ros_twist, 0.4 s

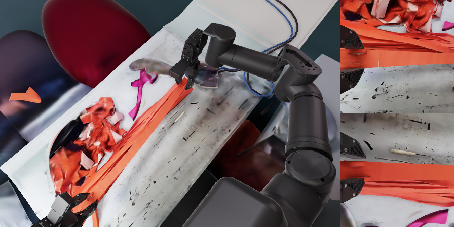R 489 -333 132, -4 17 -98, 97 23 0, 36. L 363 255 138, 12 -49 -86, -98 -21 -2, 36. Camera 187 19 917, 28 -25 -93, -68 -74 0

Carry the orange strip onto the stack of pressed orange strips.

right_twist: {linear: {x: 0.019, y: 0.017, z: -0.021}, angular: {x: 0.00, y: -0.01, z: -0.02}}
right_gripper: {position: 0.023}
left_twist: {linear: {x: 0.040, y: 0.022, z: -0.021}, angular: {x: -0.01, y: 0.02, z: -0.03}}
left_gripper: {position: 0.023}
